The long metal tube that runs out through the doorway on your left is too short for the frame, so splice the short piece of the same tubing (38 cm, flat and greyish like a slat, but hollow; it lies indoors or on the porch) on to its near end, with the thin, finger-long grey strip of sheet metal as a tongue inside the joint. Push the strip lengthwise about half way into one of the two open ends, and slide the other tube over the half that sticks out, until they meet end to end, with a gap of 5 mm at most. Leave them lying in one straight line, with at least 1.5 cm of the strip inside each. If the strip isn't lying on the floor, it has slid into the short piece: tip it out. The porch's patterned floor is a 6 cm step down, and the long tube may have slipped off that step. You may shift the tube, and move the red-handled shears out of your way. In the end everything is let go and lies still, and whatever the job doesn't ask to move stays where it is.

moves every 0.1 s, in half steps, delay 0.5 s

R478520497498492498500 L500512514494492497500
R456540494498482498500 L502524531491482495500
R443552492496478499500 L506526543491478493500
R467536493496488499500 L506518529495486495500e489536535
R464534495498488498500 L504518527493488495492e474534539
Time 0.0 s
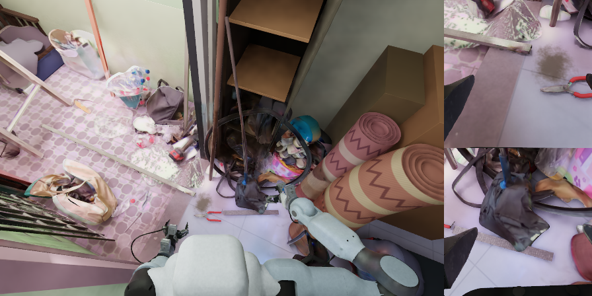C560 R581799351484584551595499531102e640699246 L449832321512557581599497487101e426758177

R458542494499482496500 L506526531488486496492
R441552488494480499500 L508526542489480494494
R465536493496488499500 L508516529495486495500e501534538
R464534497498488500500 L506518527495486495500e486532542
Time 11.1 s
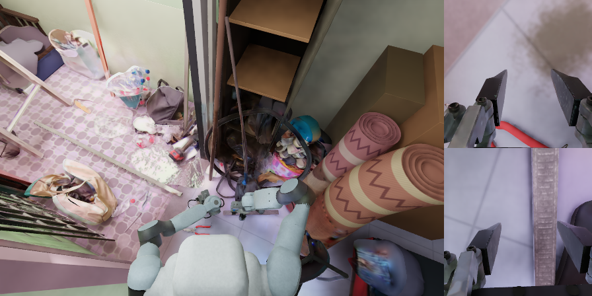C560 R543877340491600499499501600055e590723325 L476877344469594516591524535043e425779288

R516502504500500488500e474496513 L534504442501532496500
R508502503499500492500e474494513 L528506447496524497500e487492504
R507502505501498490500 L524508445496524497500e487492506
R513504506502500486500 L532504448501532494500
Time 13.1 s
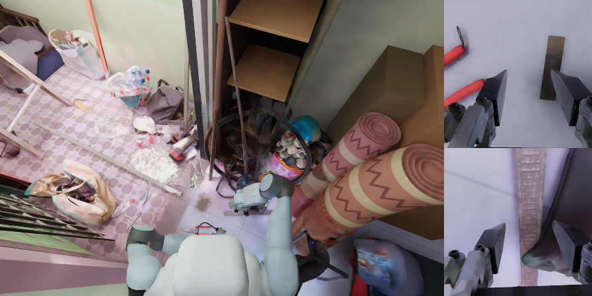C560 R557879345526597500498500600049e568722332 L507881302514595528584503446043e413776285

R503500505501500496500 L498508484496506499500
R505500505 L496508485498506502500
R502500500 L498508484498506500500
R498502498 L498508488
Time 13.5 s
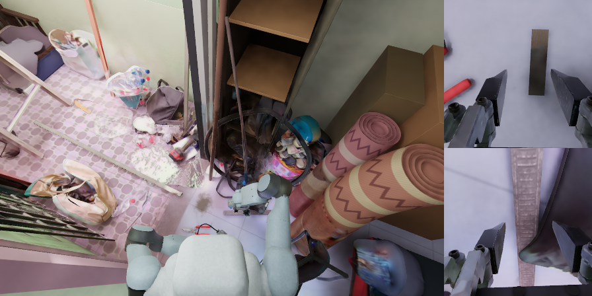C560 R557879345529596500498501600049e566722332 L509882299518595526581501441043e412776285

R500502498 L493506493e503494510
L491506495e503494510
L491506495
L493506491
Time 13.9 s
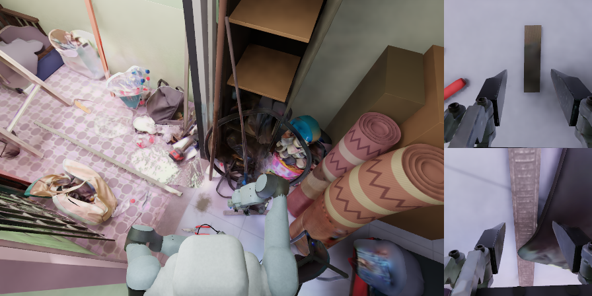C560 R558879346530595500498500600049e564722332 L510882297520595525578500438043e412775286

L495504495
L496504497
hold
hold
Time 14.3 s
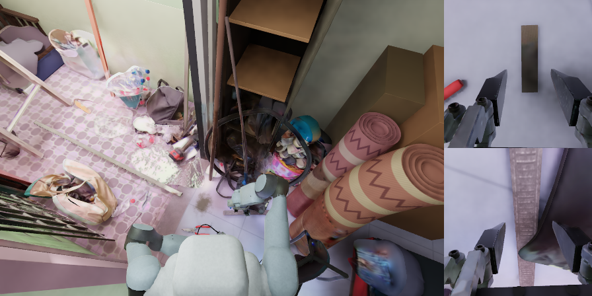C560 R558879345530595500498501600049e563723332 L510882297521595525578499437043e412775286

hold
hold
R492512499500500498495 L500508498495500503500
R484526498500500498495 L500516498493500507500
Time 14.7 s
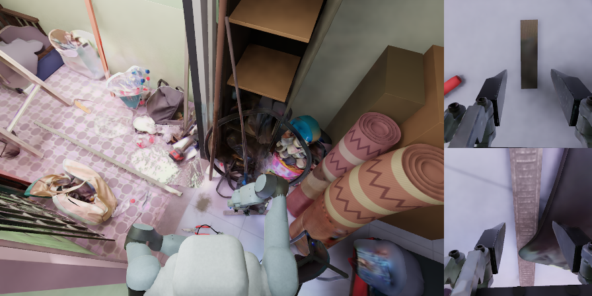C560 R558879345530595500498501600049e563723332 L509883296520595524578499437043e412775287

R482534496500500500493 L502518502493500507495
R488532498500500500495 L500520502493500507495
R494530501 L500520502495500505492
R496528501 L502520502495500503495
R502518502 L500518500498500502495e514496516
R502512500 L500516502e510494516
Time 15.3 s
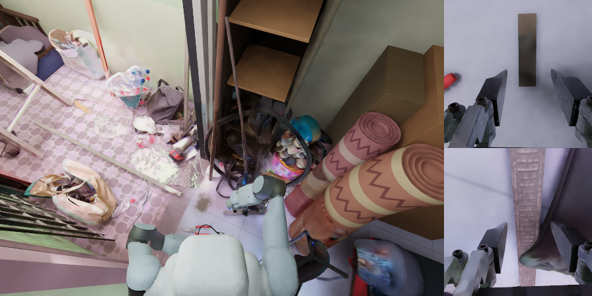C560 R556883345531595500498501600045e561726332 L509885295517596521578499437042e414775287

R500504502 L498512502
L498510500
R500500502502500500495 L500504500
R500502502502500500495
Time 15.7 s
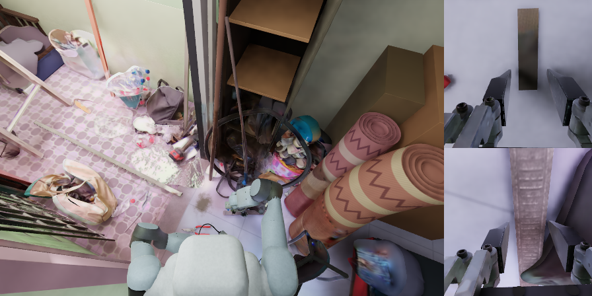C560 R555889344531595500498501600041e559731331 L510889295514598517578500438034e417776289

R500502500500500500490
R500500500500500500490
R500500502500500500490 L502502498500500500495
R500500502500500500490 L502502498500500500495
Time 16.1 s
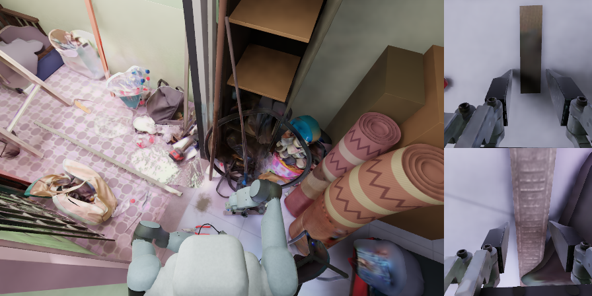C560 R555889345532595500498500600040e559732330 L509891296514598517578500437033e419776290

R499498480500500500495 L500502498500500500490e503494510
R500496456500500500495 L498502500500500500490e502494512
R501488437498498502495 L496502501500500500490
R501480437498498502505 L498502502500500500490
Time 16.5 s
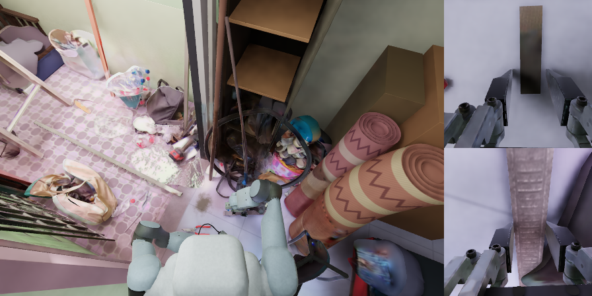C560 R555889344532595500498501600031e559733330 L509891296514597517578500437031e419776290

R502460446500494500500 L498478502505500507490
R501448450498490500500 L496456501510500514491
R501452462498490500500e494450511 L513458494507502507495
R503464478500492500500e484458510 L517476492504502503495
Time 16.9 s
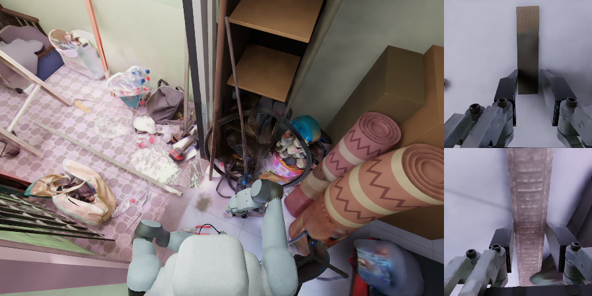C560 R555889340531595501498500600031e561731331 L510891295514597517578500437021e419775291

R508474487500490500500 L505490497502500502495
R508478489498492500500 L507490495500500500505
R505482491 L505492497
R505488493500498500500 L505492497
